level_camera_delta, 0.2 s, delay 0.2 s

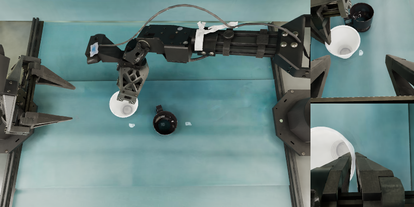R -85 593 200, -35 91 -22, 8 26 96, 4. L -188 461 129, 81 59 0, 0 -1 -100, 65. Camera 693, 1 96 27, 100 -1 0

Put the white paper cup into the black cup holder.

R497464501501500504499 L500500500500500500502
